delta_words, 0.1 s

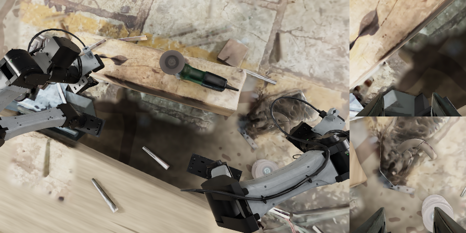R 326 687 19, 14 95 27, 78 6 -62, 45. L -367 671 222, 18 96 20, 55 7 -83, 45. Camera 872, -10 99 12, 99 10 0

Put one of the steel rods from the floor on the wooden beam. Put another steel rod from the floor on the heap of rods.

R right 24 down 29 near 16 tipnear 1 cw 2 tipleft 2 close 1 L right 15 down 23 near 28 cw 6 tipleft 1 close 1
